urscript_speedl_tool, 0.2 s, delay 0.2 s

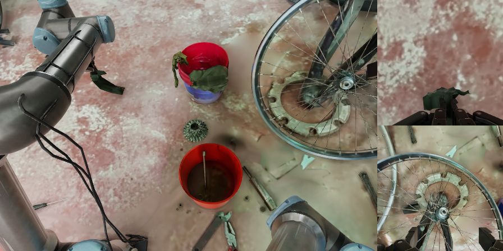R 399 450 360, 3 88 48, -100 1 5, 88. L -441 733 688, 0 100 0, -9 0 100, 9. Camera 882, -7 87 49, 100 8 0

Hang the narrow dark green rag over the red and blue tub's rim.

speedl(in_tool([0.000, 0.000, 0.000, 0.00, 0.00, 0.00]), a=5) # right
rq_move(0) # right
speedl(in_tool([-0.107, 0.039, -0.138, -0.11, -0.08, -0.22]), a=5) # left
rq_move(255) # left
